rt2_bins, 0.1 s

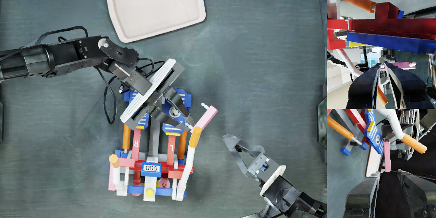R -35 -129 192, 59 71 -39, 26 29 92, 27. L -2 -51 164, -58 -73 -35, 78 -63 2, 5. Camera 3 6 871, 3 -2 -100, 0 -100 2

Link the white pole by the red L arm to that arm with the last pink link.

0 128 128 127 128 128 128 134 128 128 128 128 128 128 255
